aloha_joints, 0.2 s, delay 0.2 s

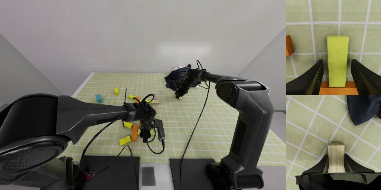R joints 2 127 -98 3 59 -28, 458 -279 17, 7 4 -100, 47 -88 0, 29. L joints -56 107 -64 -3 50 36, 179 9 18, 0 0 -100, -100 4 0, 44. Camera 16 28 504, 68 -1 -73, -1 -100 1
[-0.970, 1.867, -1.120, -0.049, 0.878, 0.620, 0.44, 0.027, 2.219, -1.714, 0.045, 1.037, -0.492, 0.29]

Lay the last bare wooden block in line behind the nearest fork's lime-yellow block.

[-0.964, 1.832, -1.152, -0.046, 0.945, 0.621, 0.44, 0.032, 2.184, -1.713, 0.048, 1.073, -0.504, 0.00]
